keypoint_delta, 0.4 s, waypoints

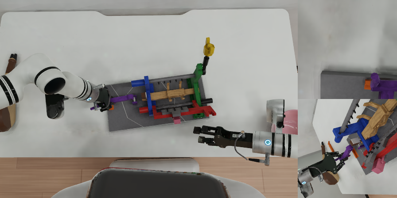R 140 672 41, -89 43 14, 36 86 -37, 58. L -150 783 168, 24 97 3, -19 2 98, 16. Camera 861, -2 98 22, 100 2 0

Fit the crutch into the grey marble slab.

R500500500499496502502504498 L509509503505499484497500515
